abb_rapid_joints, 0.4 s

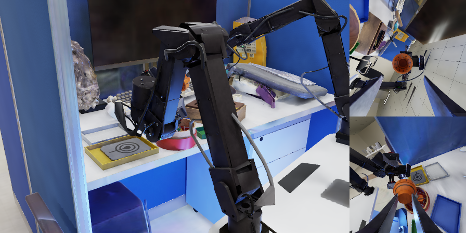R joints 20 109 85 -13 -55 -10, 403 9 201, 10 93 -36, 89 -25 -39, 31. L joints -8 111 43 84 61 -135, 381 93 185, 33 -93 14, 49 29 82, 87. Camera -255 759 450, 64 -68 -36, -73 -69 0
T_ROB_R: MoveAbsJ [20.3,108.9,84.8,-13.3,-54.7,-9.8], vmax, fine, tool0;
T_ROB_R: g_MoveTo 30.8;
T_ROB_L: MoveAbsJ [-8.0,111.2,42.6,83.6,61.1,-134.6], vmax, fine, tool0;
T_ROB_L: g_MoveTo 87.4;

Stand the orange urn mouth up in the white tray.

T_ROB_R: MoveAbsJ [20.4,109.0,85.1,-13.5,-55.7,-9.9], vmax, fine, tool0;
T_ROB_R: g_MoveTo 0.0;
